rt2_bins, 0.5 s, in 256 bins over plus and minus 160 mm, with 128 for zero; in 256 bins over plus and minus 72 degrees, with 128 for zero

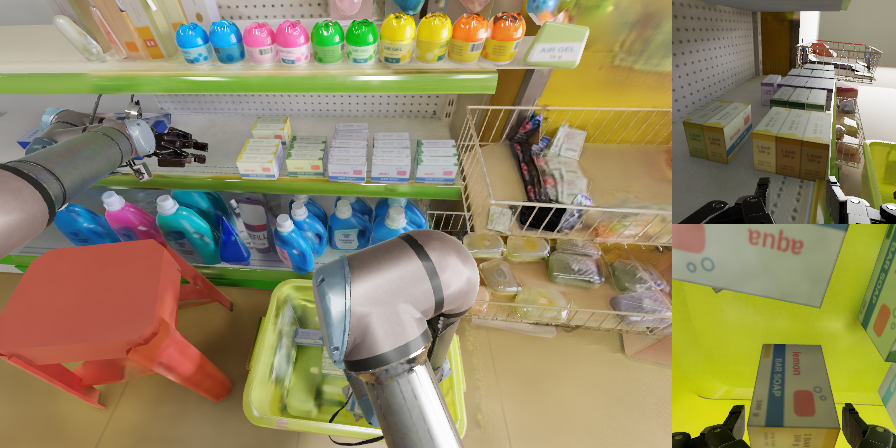R 312 -151 85, -1 -56 -83, 100 2 -3, 79. L 699 417 616, 22 -89 -41, -97 -24 0, 48. Camera 74 -20 1093, 64 10 -76, 10 -99 -5

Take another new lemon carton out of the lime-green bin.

0 128 128 128 128 128 128 22 121 129 128 128 128 128 115
